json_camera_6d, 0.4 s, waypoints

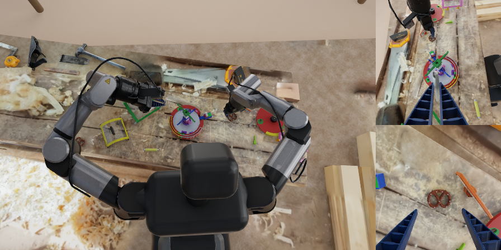R 244 -62 1291, -1 30 95, 93 -35 12, 75. L -108 -92 1033, 70 19 69, -7 98 -19, 8. Camera 1271, 1 -30 -95
{"right": {"position": [0.244, -0.062, 1.291], "rotation": [-0.366, -0.887, 0.281, 0.930, -0.347, 0.117], "gripper": 0.075}, "left": {"position": [-0.108, -0.092, 1.033], "rotation": [0.712, -0.086, -0.697, -0.070, 0.979, -0.193], "gripper": 0.008}}

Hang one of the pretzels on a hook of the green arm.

{"right": {"position": [0.245, -0.062, 1.291], "rotation": [-0.366, -0.887, 0.282, 0.930, -0.347, 0.119], "gripper": 0.076}, "left": {"position": [-0.010, -0.094, 1.059], "rotation": [0.499, -0.210, -0.841, -0.107, 0.948, -0.300], "gripper": 0.000}}
